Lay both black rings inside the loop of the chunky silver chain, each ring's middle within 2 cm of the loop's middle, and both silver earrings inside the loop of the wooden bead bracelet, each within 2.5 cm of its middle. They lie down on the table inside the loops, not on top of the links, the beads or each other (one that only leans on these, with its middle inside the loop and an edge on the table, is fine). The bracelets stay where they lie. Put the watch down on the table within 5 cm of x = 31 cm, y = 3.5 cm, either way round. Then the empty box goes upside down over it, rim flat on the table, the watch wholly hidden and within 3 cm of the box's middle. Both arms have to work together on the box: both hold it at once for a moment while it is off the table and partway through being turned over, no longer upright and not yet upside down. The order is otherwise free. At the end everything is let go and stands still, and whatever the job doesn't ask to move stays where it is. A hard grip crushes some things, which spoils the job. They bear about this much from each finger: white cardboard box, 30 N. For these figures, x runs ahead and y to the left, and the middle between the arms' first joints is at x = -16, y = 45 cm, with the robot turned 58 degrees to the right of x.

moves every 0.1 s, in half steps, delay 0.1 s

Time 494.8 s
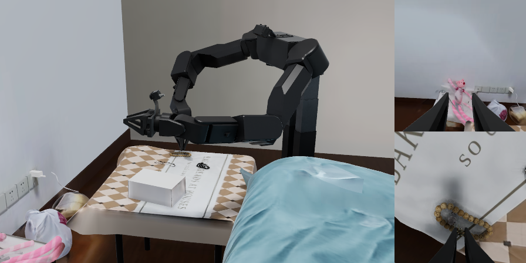C520 R482702740500600501411501454010e484609802 L442618601402495517517500599030e561630617

R491508501
R492506499
R492504499
R492502499
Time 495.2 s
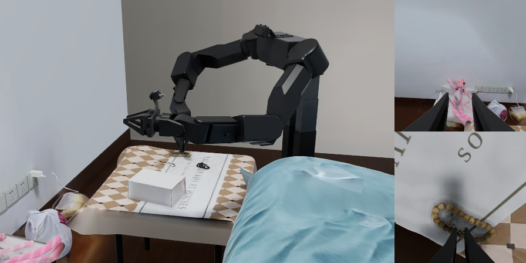C520 R481704741500600501411501455010e484610803 L442618601402495517517500599030e561630617

R494500500
R492498497
R494498498
R494498498
R494498498
R494498498
R497498497
R497498497
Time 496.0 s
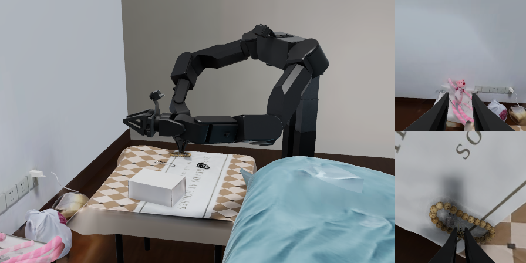C520 R481704741500600501411500455010e484610803 L442618601402495517517500599030e561630617

hold
hold
R499498497500498500514
R501498498500498500511
R501500498500500500506
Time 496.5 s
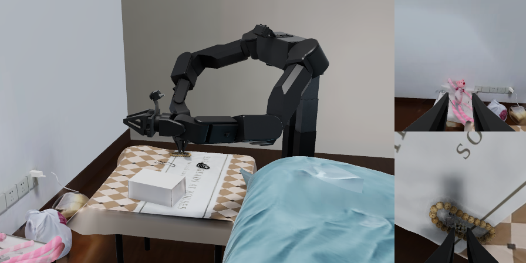C520 R481704741500600501411501455017e484610802 L442618601402495517517500599030e561630617

hold
hold
hold
R498486499
R499474497
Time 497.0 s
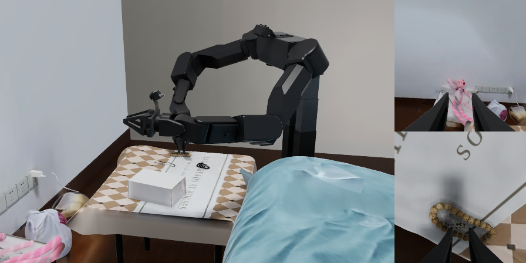C520 R481704741500600502411501455020e484610802 L442618601402495517517500599030e561630617

R485468471497512501520
R476470444497522501520
R470484427497524501511
R463494422497526501500
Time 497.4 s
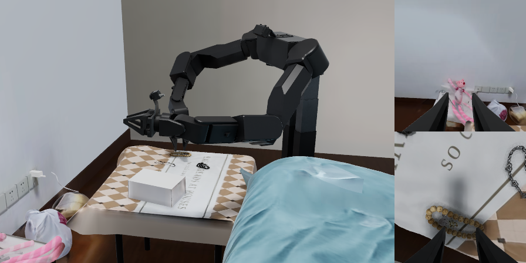C520 R479700735500600502407501464039e483610799 L442618601402495517517500599030e561630617

R464500442497526501500
R463504446499526502500
R466504443501528498500
R473506441499524497500e504528450
